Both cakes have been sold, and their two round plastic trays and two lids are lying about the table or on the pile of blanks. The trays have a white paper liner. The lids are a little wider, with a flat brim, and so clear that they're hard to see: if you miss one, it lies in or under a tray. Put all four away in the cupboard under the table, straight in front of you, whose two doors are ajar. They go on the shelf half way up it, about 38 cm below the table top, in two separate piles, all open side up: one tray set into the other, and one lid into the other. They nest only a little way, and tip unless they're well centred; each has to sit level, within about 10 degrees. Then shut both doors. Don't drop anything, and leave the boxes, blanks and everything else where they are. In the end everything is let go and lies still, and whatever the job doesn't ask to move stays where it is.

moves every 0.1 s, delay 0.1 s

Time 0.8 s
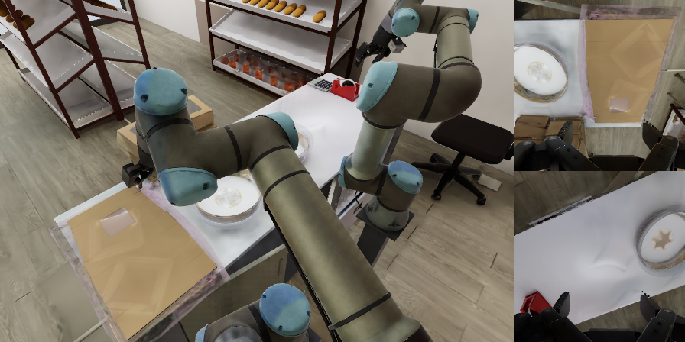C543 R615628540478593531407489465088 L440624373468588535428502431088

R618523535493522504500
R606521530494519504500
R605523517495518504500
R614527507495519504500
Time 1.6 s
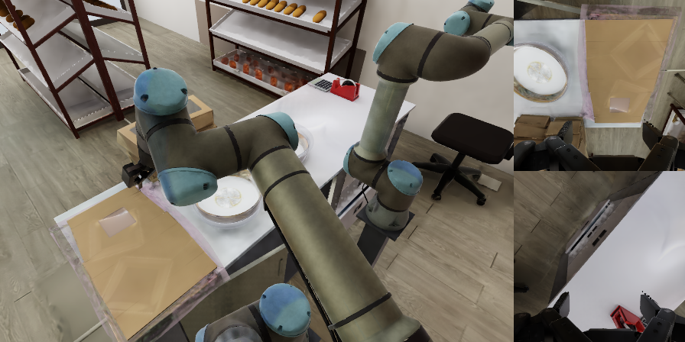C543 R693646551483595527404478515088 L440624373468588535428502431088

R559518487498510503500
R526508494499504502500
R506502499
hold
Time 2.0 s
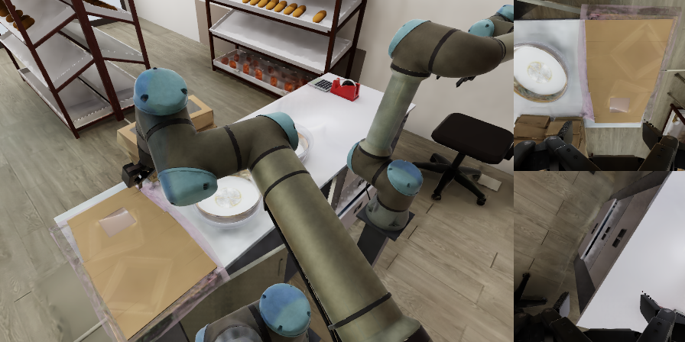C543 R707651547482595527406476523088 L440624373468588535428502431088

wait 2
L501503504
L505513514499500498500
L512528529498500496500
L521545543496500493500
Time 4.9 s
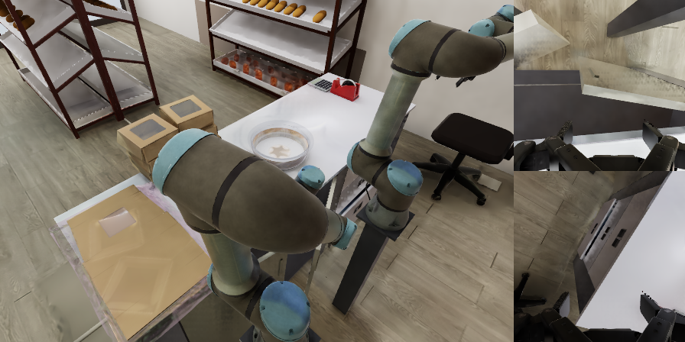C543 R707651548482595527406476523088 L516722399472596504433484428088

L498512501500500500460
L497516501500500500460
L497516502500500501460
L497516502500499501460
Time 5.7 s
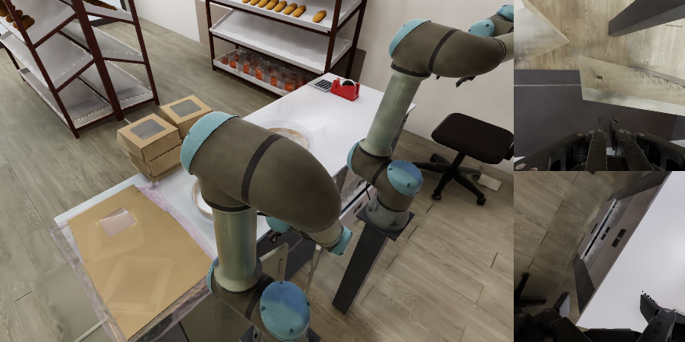C543 R707651548482595527406476523088 L515732400472596504433483427005

L500516499
L501515497
L502514495
L504508494
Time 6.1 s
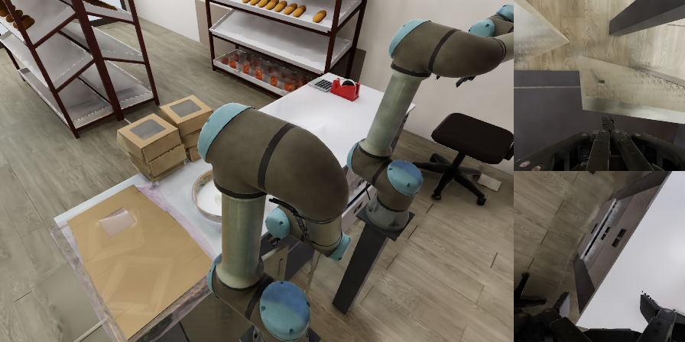C543 R707651548482595527406476523088 L515738399472596505433484427000

L505504493
L507500491498500501500
L507500489
L509499488497499501500
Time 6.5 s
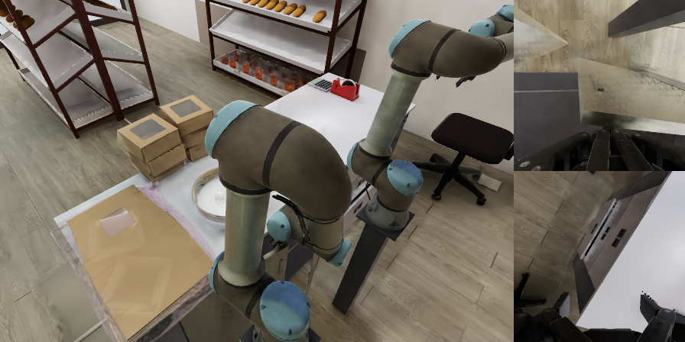C543 R707651548482595527406476523088 L517739396471596503433482428000

L510499489497499500500
L510499486496499500500
L511499488497500500500
L512499489497499500500
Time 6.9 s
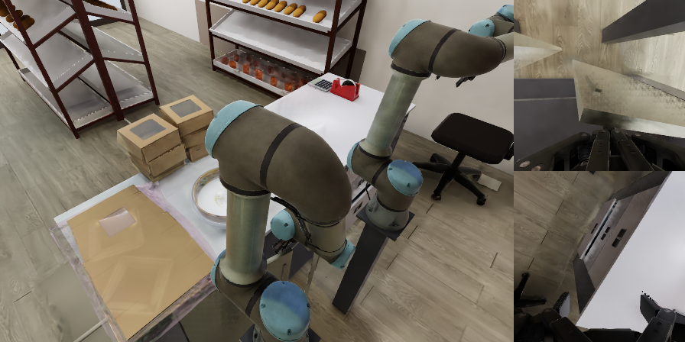C543 R707651548482595527406476523088 L520739391470595499434478428000

L510499488497499501500
L509499487497499501500
L511498488497500501500
L510499487496500500500
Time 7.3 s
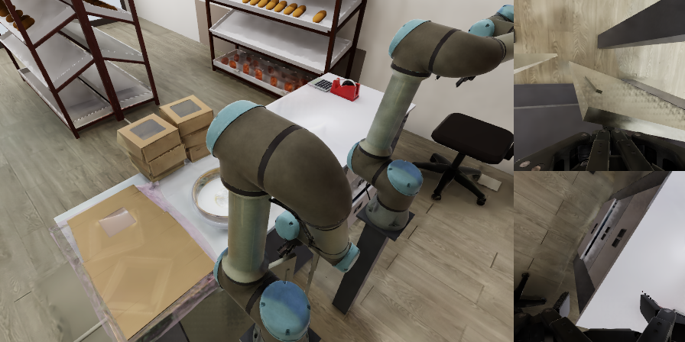C543 R707651548482595527406476523088 L523739386468595494435474428000

L509499487496500500500
L510499488497499500500
L510499487497499501500
L510499487497499501500
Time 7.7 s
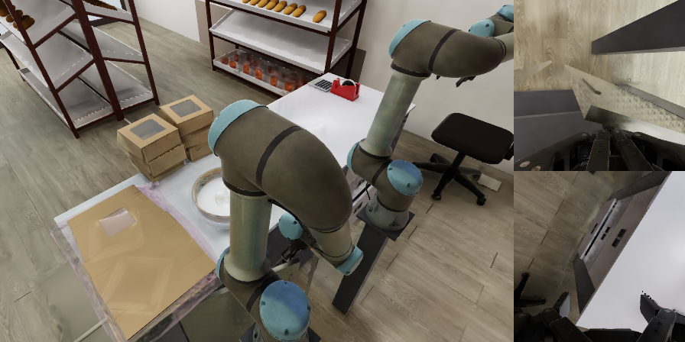C543 R707651548482595527406476523088 L526739380468594489436470429000

L509499487497500500500
L509499487497500500500
L508499486497500500500
L506499484496499501500
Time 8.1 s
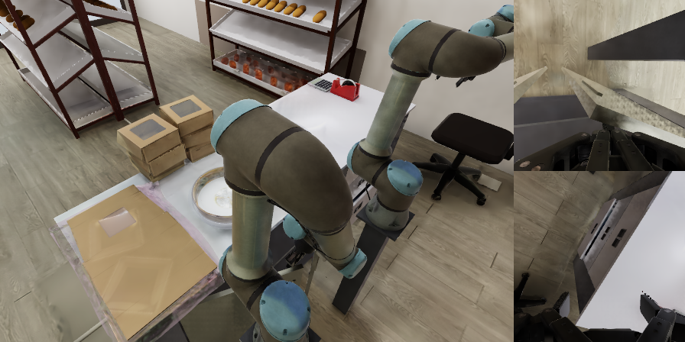C543 R707651548482595527406476523088 L529739376467593486436467430000

L506499484496499501500
L506499484496499501500
L507500485497500501500
L506500485497500501500
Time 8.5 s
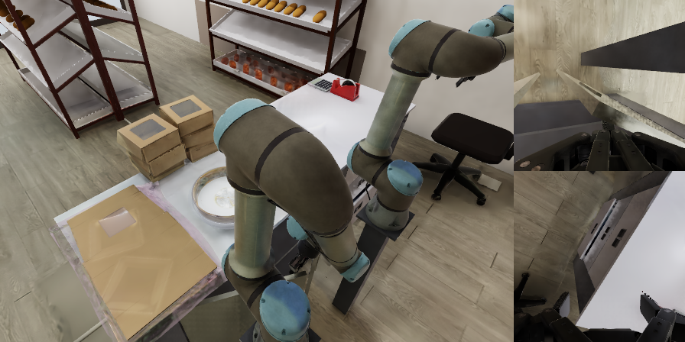C543 R707651548482595527406476523088 L531739370466592481438463431000

L505500485496500501500
L505499484496499501500
L505499484496499500500
L505500484497500500500
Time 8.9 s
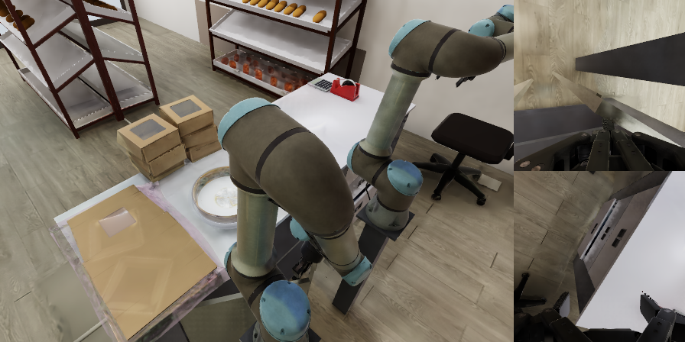C543 R707651548482595527406476523088 L532739365465591476438459433000

L504500484496500501500
L504500484496500501500
L504499484496500501500
L505499485497500501500
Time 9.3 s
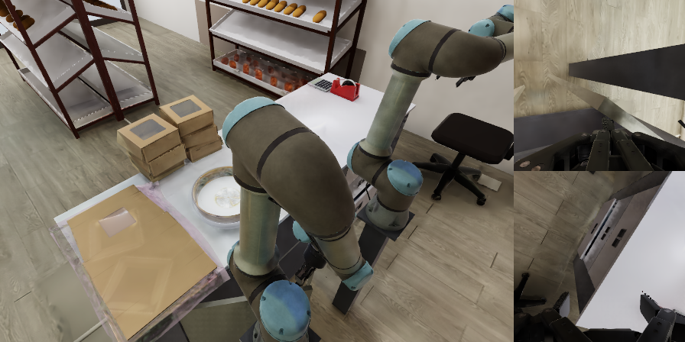C543 R707651548482595527406476523088 L534739358464589472439455435000

L503499484497500501500
L503500484496499501500
L502500483496500501500
L503500483496500501500
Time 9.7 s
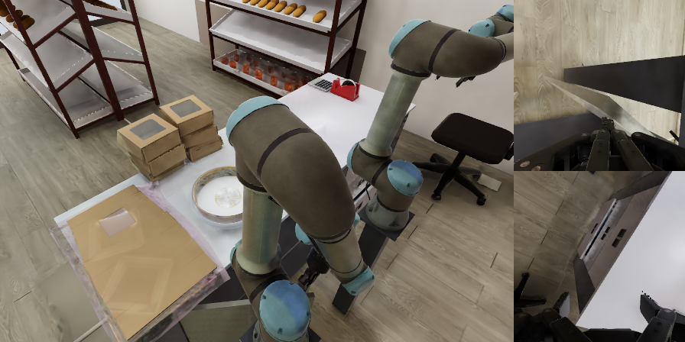C543 R707651548482595527406476523088 L535739353463587467440451437000

L502500483497500501500
L502500484497500501500
L502500485497500501500
L502499487497500500500
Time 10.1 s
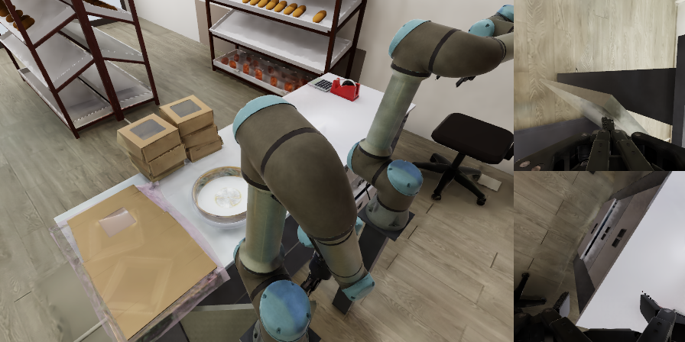C543 R707651548482595527406476523088 L536739347462585464440448439000

L501499489497500501500
L500486500
L500472511
L508463524502500497500
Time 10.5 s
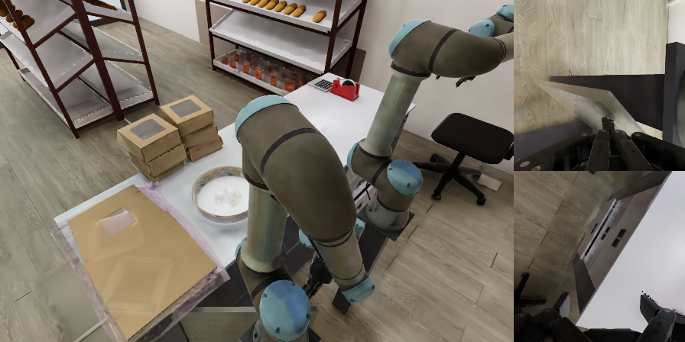C543 R707651548482595527406476523088 L535734345460583462441445441000

L511466527505500496500
L510479519504500497500
L506491509
L503499502
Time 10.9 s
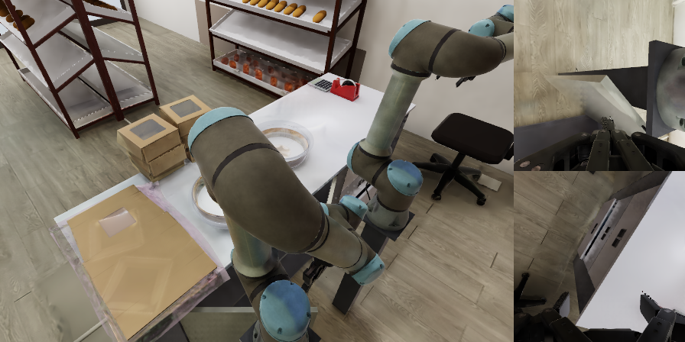C543 R707651548482595527406476523088 L537726352463586465440449439000

L503499502
L503498502
L503498502
L503499501
hold
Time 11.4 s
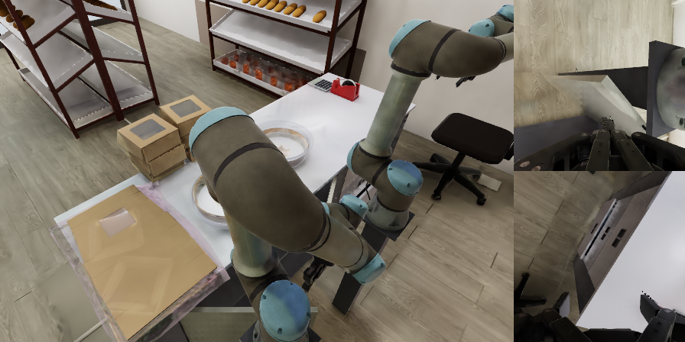C543 R707651548482595527406476523088 L538726352463586465440449439000

L503501505502500498500
L509506519505501495500
L516511538511502490500
L520514556516503487500
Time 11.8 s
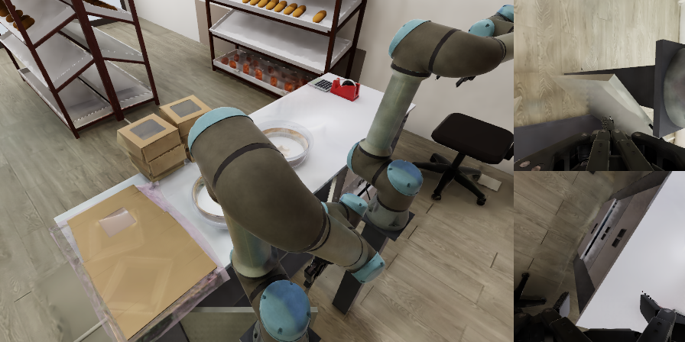C543 R707651548482595527406476523088 L540727356466589469437454437000

L522511570520503486500
L518507577522502487500
L514501578523501488500
L508496571522500490500
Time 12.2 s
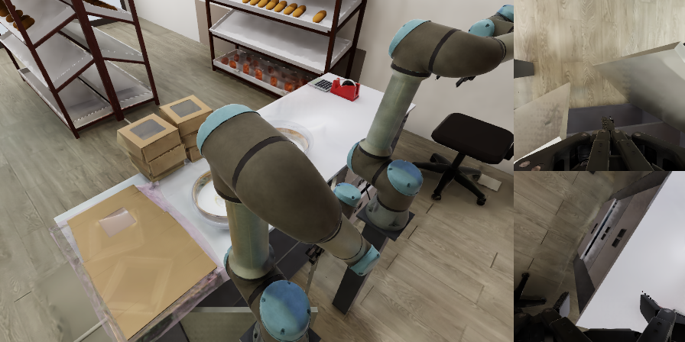C543 R707651548482595527406476523088 L548731381482598494429483432000

L504494557518500493500
L501494537512499496500
L500497517505500498500
L499499504
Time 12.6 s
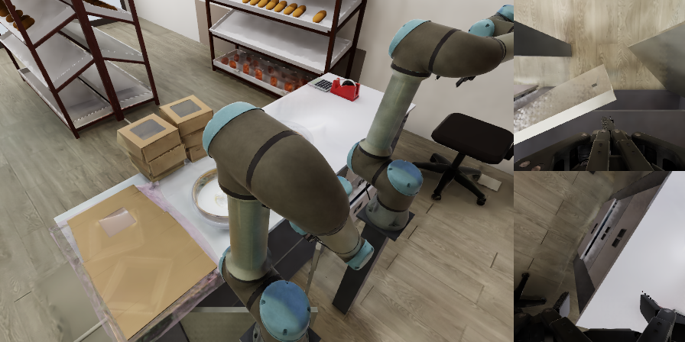C543 R707651548482595527406476523088 L550729400491599514429503430000

hold
hold
hold
L500506500
L499512500
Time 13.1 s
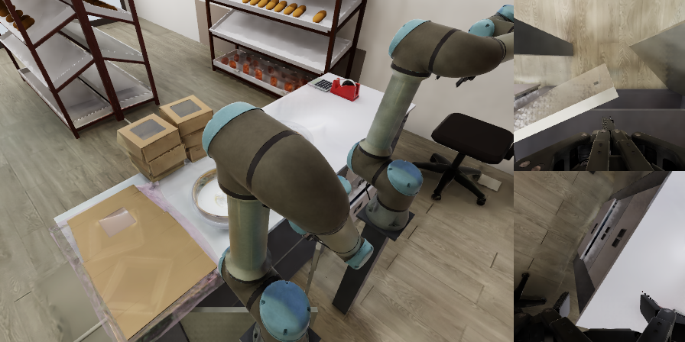C543 R707651548482595527406476523088 L550729401491599515429504430000

L498517500
L496518498
L496518498
L495518497
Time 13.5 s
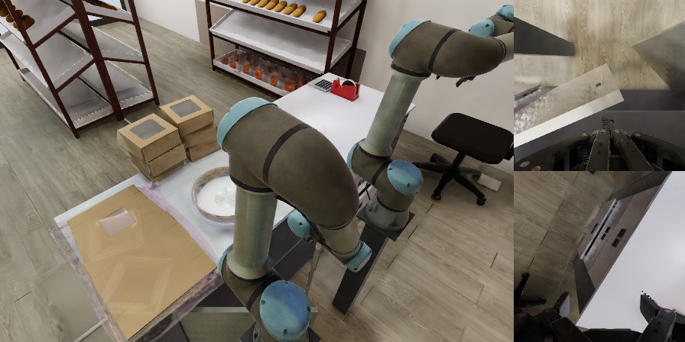C543 R707651548482595527406476523088 L550733402492599515429505430000

L497516496
L500513495
L504508495
L505505494
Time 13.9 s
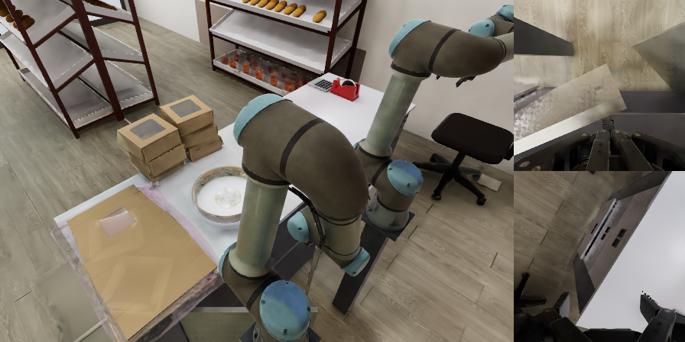C543 R707651548482595527406476523088 L551738401492599515429505430000

L508502493
L510502493499499500500
L512501492499499499500
L514501493
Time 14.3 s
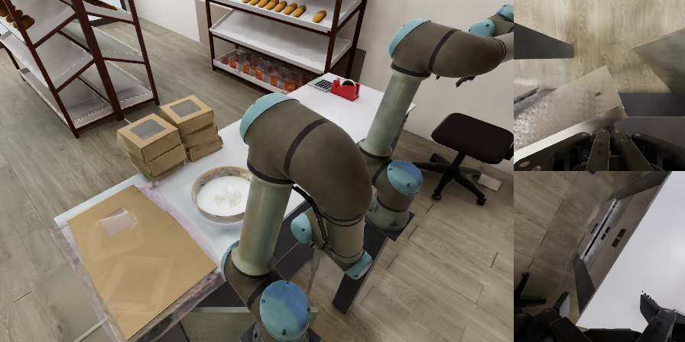C543 R707651548482595527406476523088 L554739399492599514429504429000

L515500494500501498500
L515500494
L515500494499500498500
L515501494
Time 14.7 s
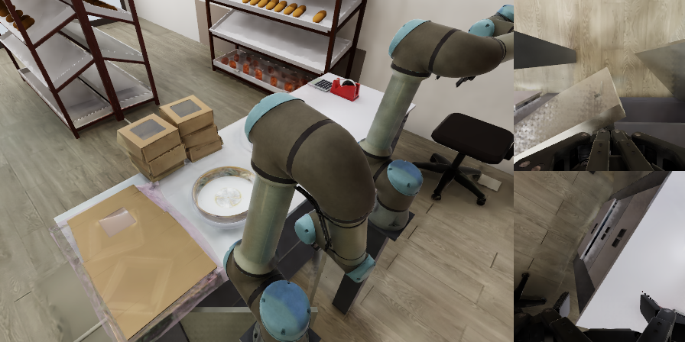C543 R707651548482595527406476523088 L559739397494599514429506430000

L516501495499500498500
L516501495
L516500495
L516500496499500499500
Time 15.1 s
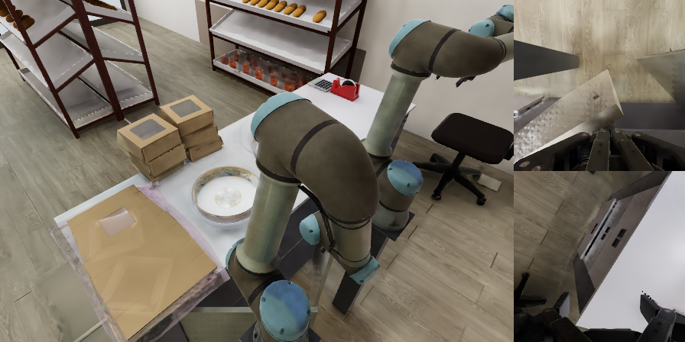C543 R707651548482595527406476523088 L564739395496599513429506430000

L516500496
L516501496499500498500
L516501495
L516501496499500498500
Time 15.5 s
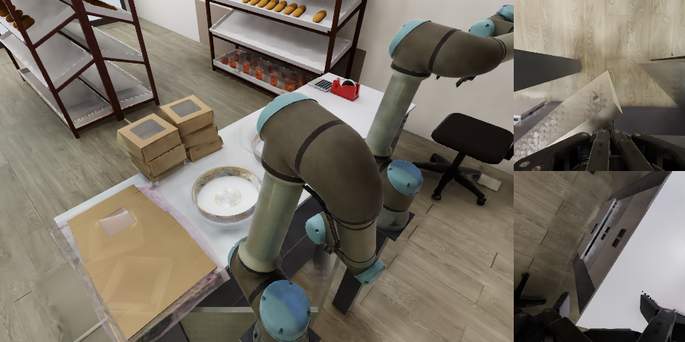C543 R707651548482595527406476523088 L570739394497599512429507430000

L516500497
L516500497499500499500
L516500497499500499500
L516500496
